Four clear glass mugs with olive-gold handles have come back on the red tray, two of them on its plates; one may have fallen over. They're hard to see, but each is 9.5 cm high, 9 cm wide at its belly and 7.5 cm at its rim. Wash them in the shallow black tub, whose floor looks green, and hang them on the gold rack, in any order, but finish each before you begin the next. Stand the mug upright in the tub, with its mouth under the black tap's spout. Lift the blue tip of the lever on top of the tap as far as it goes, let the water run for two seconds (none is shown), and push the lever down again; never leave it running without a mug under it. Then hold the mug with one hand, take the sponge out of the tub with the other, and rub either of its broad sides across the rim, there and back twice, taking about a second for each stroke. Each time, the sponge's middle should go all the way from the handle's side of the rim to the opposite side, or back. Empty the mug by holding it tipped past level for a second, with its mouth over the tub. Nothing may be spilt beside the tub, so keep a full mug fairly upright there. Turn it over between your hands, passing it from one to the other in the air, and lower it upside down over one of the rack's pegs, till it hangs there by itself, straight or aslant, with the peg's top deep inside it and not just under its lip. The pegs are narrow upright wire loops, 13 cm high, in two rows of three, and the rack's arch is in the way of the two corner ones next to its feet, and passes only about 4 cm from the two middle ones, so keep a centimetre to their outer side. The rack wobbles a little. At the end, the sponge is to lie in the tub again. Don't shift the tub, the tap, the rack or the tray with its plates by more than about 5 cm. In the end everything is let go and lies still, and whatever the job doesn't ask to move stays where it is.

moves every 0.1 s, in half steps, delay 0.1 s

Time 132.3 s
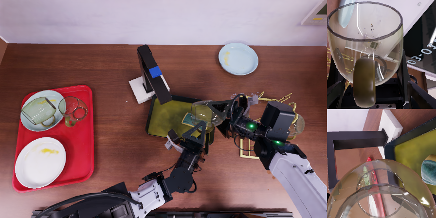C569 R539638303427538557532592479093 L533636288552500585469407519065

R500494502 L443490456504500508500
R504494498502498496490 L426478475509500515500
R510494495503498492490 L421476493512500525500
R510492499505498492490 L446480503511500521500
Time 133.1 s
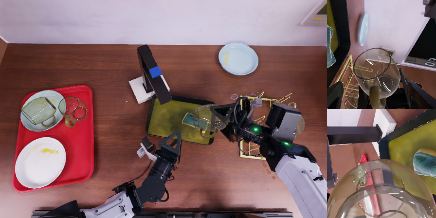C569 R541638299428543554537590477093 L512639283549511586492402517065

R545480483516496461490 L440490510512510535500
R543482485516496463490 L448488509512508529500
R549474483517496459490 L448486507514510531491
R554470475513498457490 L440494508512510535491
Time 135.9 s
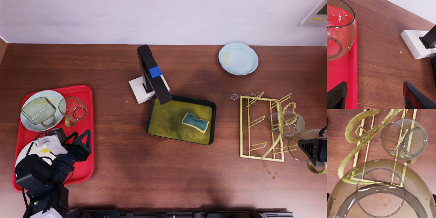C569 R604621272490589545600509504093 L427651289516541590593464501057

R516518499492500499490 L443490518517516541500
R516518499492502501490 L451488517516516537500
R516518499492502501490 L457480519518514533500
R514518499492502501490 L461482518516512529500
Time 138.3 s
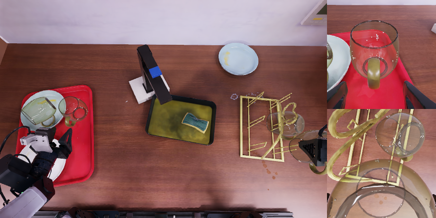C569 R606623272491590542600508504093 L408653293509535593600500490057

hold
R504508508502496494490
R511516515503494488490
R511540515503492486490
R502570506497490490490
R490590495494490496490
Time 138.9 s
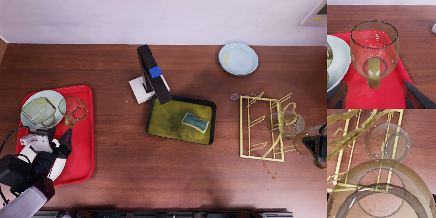C569 R610623275497589546600501504093 L408653293509535593600500490057

R485592489492492501490
R481592487492492503490
R483592487494494502490
R483584487494494502490
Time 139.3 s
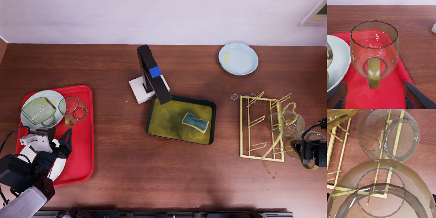C569 R611638275498589545600499506093 L408653293509535593600500490057

R483576485492496504490
R483560487492496504490
R485546487494496502490
R485534489494496502490
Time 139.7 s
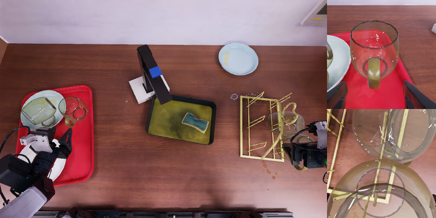C569 R611647275497589545600500507093 L408653293509535593600500490057

R485526489494496502490
R485522489494496502514
R485522489494496502500
R485522489494496502500
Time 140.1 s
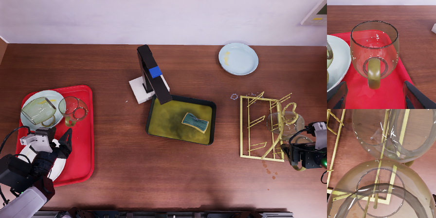C569 R611648275497589545600500507094 L408653293509535593600500490057

R485522489494496502500
R487520489494496502500
R492514493
R496498492
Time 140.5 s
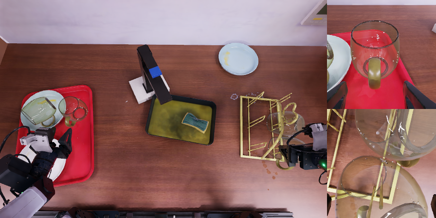C569 R610650274496590544600501508095 L408653293509535593600500490057

R497484490
R497460488
R503436490
R508410494504500496500
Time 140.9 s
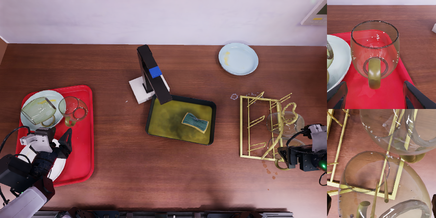C569 R608649272493591540600503509096 L408653293509535593600500490057

R512392497507500492500
R512398503509500489500
R510412505509502491500
R508440503508502494500
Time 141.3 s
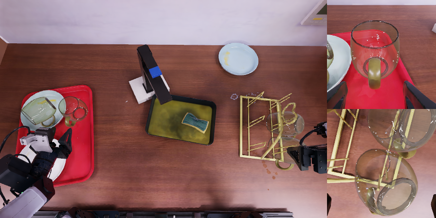C569 R608637271493591540599503510096 L408653293509535593600500490057

R506460504506502496500
R506472502506502496500
R506474502506502496500
R506474502506502496500
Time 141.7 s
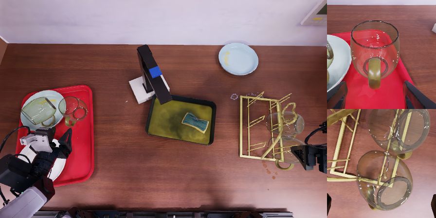C569 R608634271494591540600503510096 L408653293509535593600500490057

R504474502506502496500
R502478502506502498500
R502484502
R500494502
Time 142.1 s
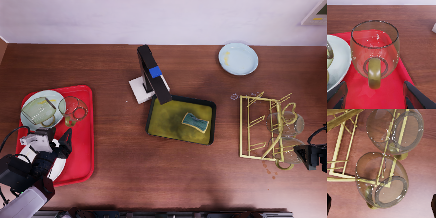C569 R609631271496591542600501509096 L408653293509535593600500490057

hold
hold
hold
R492498499502496498500 L500506504
R486494499506492498500 L499514510
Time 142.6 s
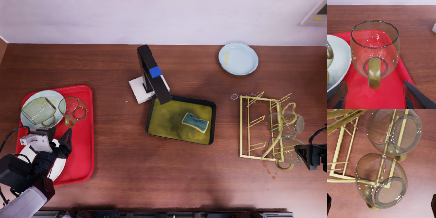C569 R609631271496590543600501509096 L408653293509535593600500490057

R468488496516482495500 L499528518500496500500
R452488495522472493500 L502538526
R440488496527466490500 L504546530496494494500
R436488502531460490500 L504548534494494492500
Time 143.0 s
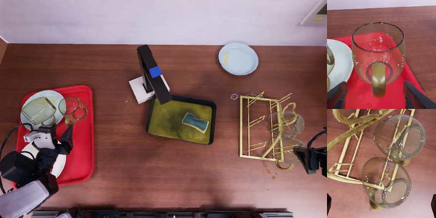C569 R605627270496587549599497514096 L407655297508532594599504491057

R432488508531458490460 L502532532496494494500
R431490514533456490460 L500524526496494494500
R427490521533456488472 L499514512496494496500
R425490523533456490490 L500508504496496496500
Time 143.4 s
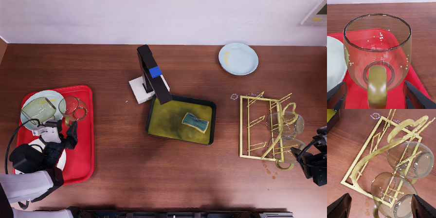C569 R595622270492576564593483532054 L408661303507533594600502492057

R420492529531454490495 L502506500498498496483
R418494535532454492500 L504504500498498496483
R416496539532454492500 L504504498498500496460
R416498539530456494500 L504504498498500498460
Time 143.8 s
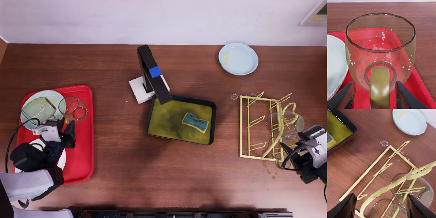C569 R584618275483564575582467547047 L407662303506534594600502493031

R416500541528456494500 L504504498498500498478
R417504543526458494500 L504504498498500498484
R417506545524460496500 L504504498498500498484
R417510545522462497500 L502504498498500498484
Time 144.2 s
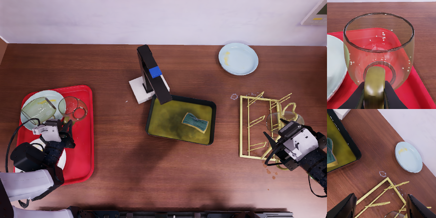C569 R572614283469550581565449557047 L407662303506534594600502493017

R442518528508476503500 L502502498
R444522530506476504500 L502482500502500500490
R440520540512472499500 L502460502506502502490
R450526531506478502500 L502460502506502504490
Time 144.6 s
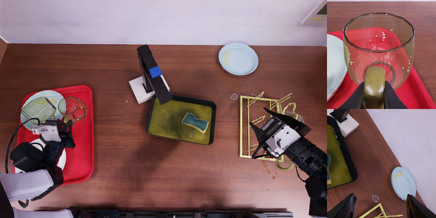C569 R562611290458540581551437558047 L407661303506535593600501493017

R454534527502480504500 L510434503512508507490
R452528533506478502500 L516408507519512509490
R448530535506476500500 L519390509525514512490
R446532535504476500500 L541392507527522510490
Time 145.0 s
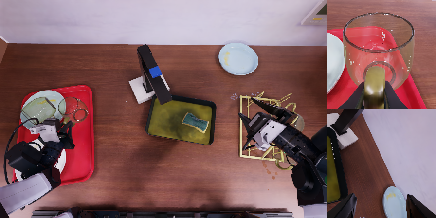C569 R554610296448533579541429557047 L409657301507538592600499493017

R444532538508474497500 L564406502522530507490
R448532533508476497500 L572420501520532505490
R450532529508476496500 L580434497520534505490
R450528529510474493500 L586450491518534503490
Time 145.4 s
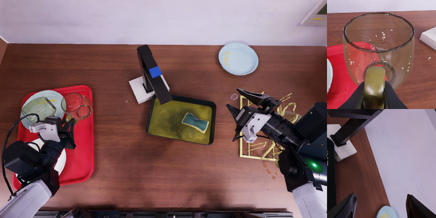C569 R547610302439527574532422554047 L418648301516534593599500483017

R448526531511474491500 L595464484514534501490
R463520522508482494500 L569472486512526501490
R463508524512482493500 L567472486512526501490
R460500529518478493500 L573470485512526501490
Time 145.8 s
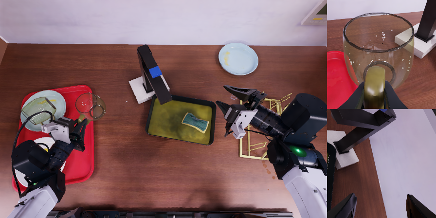C569 R541613306432525569524419554047 L429646299528532591595500470017

R452504533519474491500 L591470480512530501490
R463510522512480493500 L563470486512522501490
R463508520512480493500 L557474486512518501490
R459504523517478491500 L565476486510520501490
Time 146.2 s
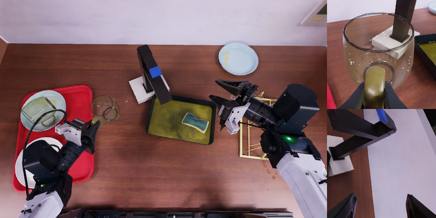C569 R535612310425521563515414548047 L443644297541531586590500457017

R452504527521474491500 L583476481510526501490
R463510518514482493500 L555476486512518501490
R463512516514480493500 L553478489512516499490
R459508519517478491500 L561480488510518499490
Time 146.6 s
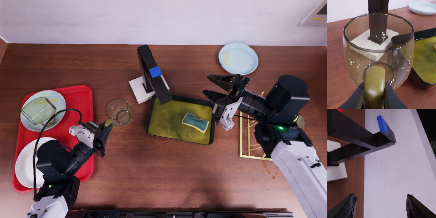C569 R530611313420519556508409541047 L454644294551531580585500447017

R451506523521474491500 L579476485510526499490
R463510516516482493500 L554476491512518499490
R465510512516480493500 L554474495512518501490
R461510513517478491500 L564476496512518501490
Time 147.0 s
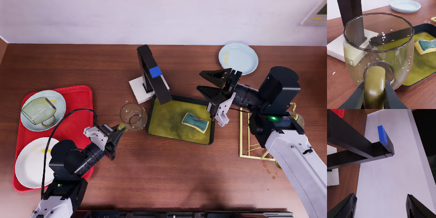C569 R525610316415516549500405532047 L466644291560531574577499437017

R453508517521474491500 L580476493510524501490
R463516510514480493500 L552472503512516499490
R460518509513480491500 L553470507512516499490
R456516509515478491500 L559468510512516499490
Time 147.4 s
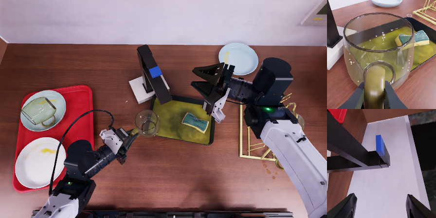C569 R521608318411515542495403523047 L476647287568534565570499428017

R453514511519476491500 L565470506512520499490
R451518511517478491500 L545472509510512497490
R451522511514482493500 L523474513510506497490
R453522511510486495500 L513474515510502497490
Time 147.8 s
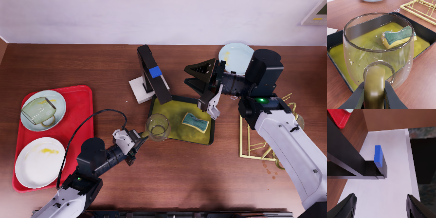C569 R514607319407515533488401512047 L485650285572538557563497422017

R459524511506490496500 L511472515510502497490
R469522510504494496500 L511472515510504497490
R471522512 L511470515510504495490
R473524512 L509470515512504495490
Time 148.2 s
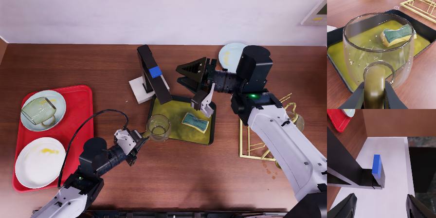C569 R510607319405515529487401507047 L485651285572539557563497422017

R471528514 L509470513512504495490
R473526518498500498500 L509470513512504495490
R475526518 L509470513512504495490
R481524517 L509472511510504497490
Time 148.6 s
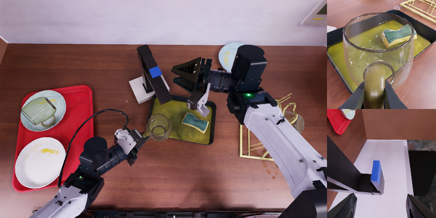C569 R507608320405515527486401505047 L485651285572539557563497422017

R485524515 L506474508510504497490
R487522515 L506482504506502498490
R487522513 L504490500
R489524513496504498500 L502492500
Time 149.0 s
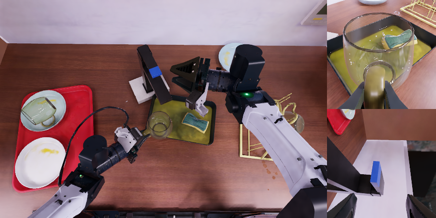C569 R506608320405514526486401504047 L486648287573537558563498422017

R491520511496502498500 L502492500
R496514506 L502492500
R498506504 L502492500
L500494500
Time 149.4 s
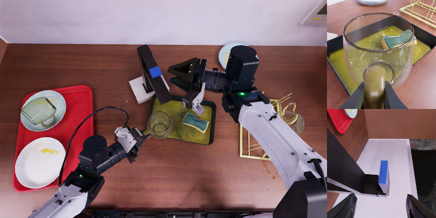C569 R505611321405516527485401506047 L486648286573537558562499422017

hold
hold
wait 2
R492500503500496502500 L503500514502502500490
R482500507500492502500 L508502528504502498490
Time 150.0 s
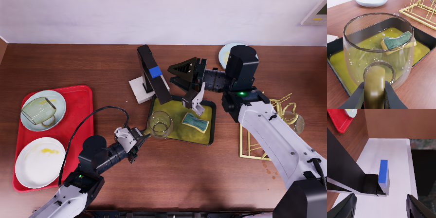C569 R504611322405516527485401506047 L486647287573535558562499422017

R465502514500482506500 L515522547
R453500519503474510500 L516552555496498500490
R445502514503474510500 L513578551490494505490
R442504506499478508500 L509586546490492505490
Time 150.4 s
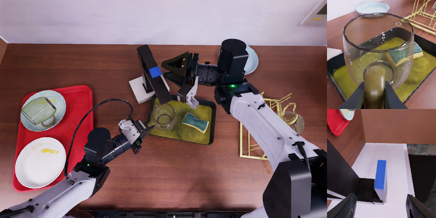C569 R498611326403513521488401503047 L490648295575530559561503421017

R452500499498484504500 L502578538492492504490
R462498496498490502500 L502572530490492505490
R482496497 L499560518490494505490
R494498498 L497548512492494503490
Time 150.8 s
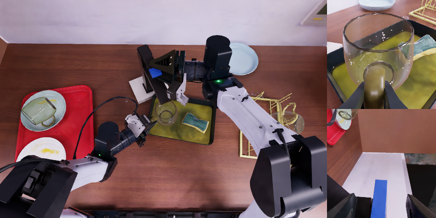C569 R490612327401510513490401502047 L492657301575530559562503421017

L496536506492494503490
L494532500490494503490
L494528498490494505490
L494528498492494504490
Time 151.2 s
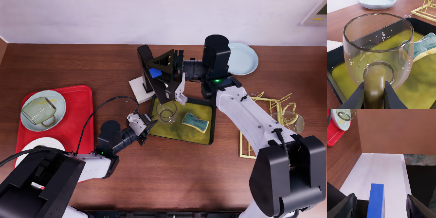C569 R490611327401510513490401502047 L492658303574530560562503421017

L492528499492494504490
L492528499490494503490
R500492500490500501482 L492524499492496503520
R500484500480500499482 L494516496494496502520
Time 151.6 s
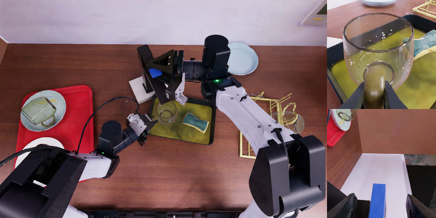C569 R490612327401510513490401502042 L492660303573531560563503422018

R498470504468502498492 L496512496496498500516
R497458508462502496500 L494516494494498502500
R495452512460502497500 L496518492492498503500
R493446514462504496500 L496518492492498503500
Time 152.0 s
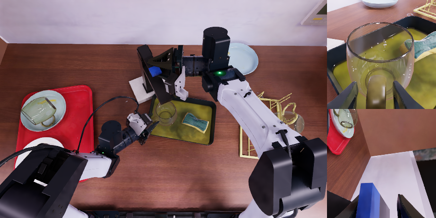C569 R489608328402516510487404524029 L492659303573531561563503423036

R491448519462506496500 L496514492494500502500
R489452521462508496500 L497512492
R491464515476506498500 L498510494
R491470515478506495500 L498508494
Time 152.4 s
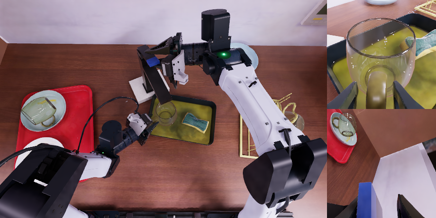C569 R488602331403521508485413547029 L492661303573532561564502423036

R491472515478504493500 L498506494
R491472515482504495500 L498504496
R491472513488504497500
R491476513488504497500
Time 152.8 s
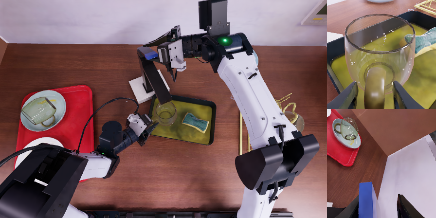C569 R488599333404526506483422561029 L492661303573533560564501423036

R491474511
R493474508
R494476502508502499500
R496478498512502501500
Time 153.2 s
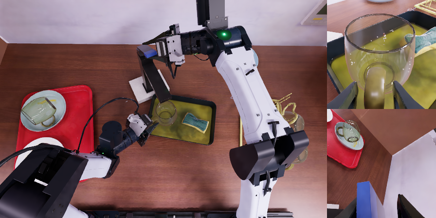C569 R487599334404527505483427566029 L492661303573533560564501423036

R498480496518502503500
R499486492518502505500
R503484486516504503500
R505472482516504501500
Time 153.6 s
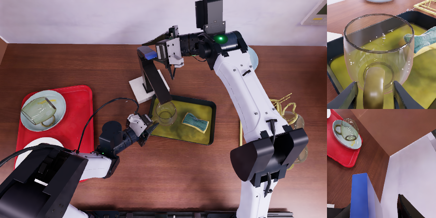C569 R486602336403525506484423562030 L492661302573533560563501423036

R506468476512502501500
R505468480510500501500
R503472482508500499500
R503472484506500500500
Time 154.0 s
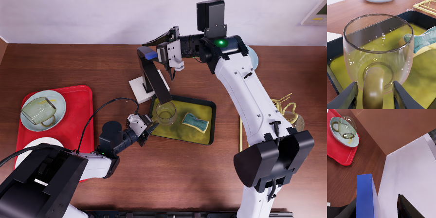C569 R487601335403524508485421559030 L492661302573533560563501422036

R503472484506500500500
R503472484508500501500
R503474486508500501500
R501480490506500500500
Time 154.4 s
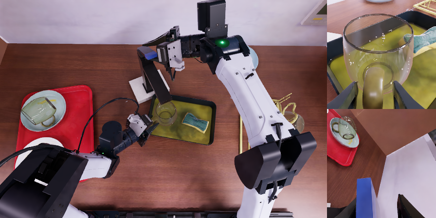C569 R487600334403524508485421559030 L492661302573533560563501422036

R500484494
R500484494
R500486496
R500486496
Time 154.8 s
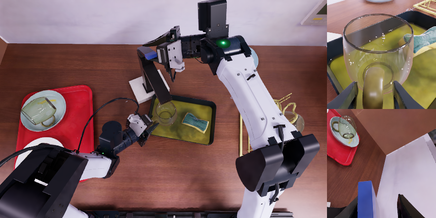C569 R487600334403524508485420558030 L492661302573533560563501422036

R500486496
R500486496
R500486496
R500486496
